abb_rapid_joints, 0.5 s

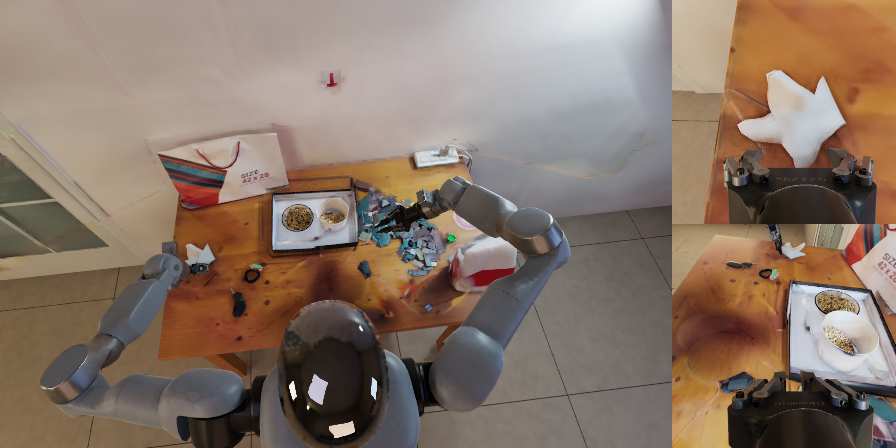R joints 30 46 -107 67 67 23 -52, 541 -190 133, 6 75 -66, 100 1 10, 18. L joints 30 -19 32 -85 -96 41 -20, 523 461 13, 41 1 -91, 2 -100 -1, 80. Camera -86 -8 1303, 49 -3 -87, -11 -99 -3
T_ROB_R: MoveAbsJ [29.9,46.2,-107.2,67.1,67.0,23.4,-52.0], vmax, fine, tool0;
T_ROB_R: g_MoveTo 17.6;
T_ROB_L: MoveAbsJ [30.0,-18.5,31.9,-84.8,-95.7,41.2,-19.8], vmax, fine, tool0;
T_ROB_L: g_MoveTo 79.5;

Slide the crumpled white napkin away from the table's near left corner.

T_ROB_R: g_MoveTo 17.9;
T_ROB_L: MoveAbsJ [17.7,-22.8,43.6,-77.6,-96.7,41.4,-17.4], vmax, fine, tool0;
T_ROB_L: g_MoveTo 79.9;
